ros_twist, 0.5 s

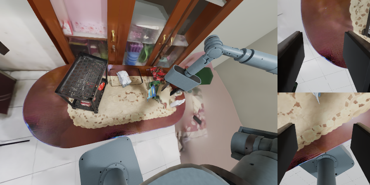R 467 -428 320, -4 4 -100, -67 -74 0, 58. L 785 286 383, 0 0 -100, -48 -88 0, 42. Base. Head -27 68. Camera 339 -22 785, 30 -40 -87, -34 -89 29

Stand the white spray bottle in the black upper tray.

right_twist: {linear: {x: -0.067, y: -0.269, z: -0.057}, angular: {x: -0.11, y: -0.13, z: -0.16}}
right_gripper: {position: 0.058}
left_twist: {linear: {x: 0.000, y: -0.001, z: 0.000}, angular: {x: 0.00, y: 0.00, z: 0.00}}
left_gripper: {position: 0.042}
cmd_vel: {linear: {x: 0.000, y: 0.000}, angular: {z: 0.000}}
head: {pan: 0.00, tilt: 0.01}
